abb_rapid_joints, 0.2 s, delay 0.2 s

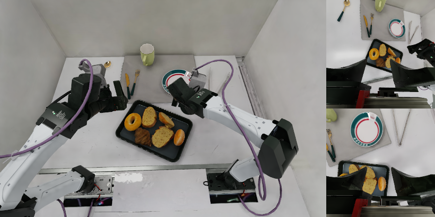R joints 43 87 69 -43 39 54, 316 -133 171, 70 -21 -68, -34 -94 -7, 81. L joints -33 59 67 -43 -11 -29, 268 162 281, 78 -24 -57, -8 -96 28, 76. Camera -107 1 856, 50 -3 -87, -3 -100 1
T_ROB_R: MoveAbsJ [42.8,86.7,69.3,-42.8,39.4,53.6], vmax, fine, tool0;
T_ROB_R: g_MoveTo 81.0;
T_ROB_L: MoveAbsJ [-32.6,58.9,67.0,-42.9,-11.3,-29.0], vmax, fine, tool0;
T_ROB_L: g_MoveTo 76.4;

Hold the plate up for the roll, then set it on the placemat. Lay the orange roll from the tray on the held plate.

T_ROB_R: MoveAbsJ [45.9,87.4,73.3,-53.8,34.7,60.3], vmax, fine, tool0;
T_ROB_R: g_MoveTo 75.5;
T_ROB_L: MoveAbsJ [-29.9,68.1,62.6,-29.8,-2.9,-42.5], vmax, fine, tool0;
T_ROB_L: g_MoveTo 66.4;
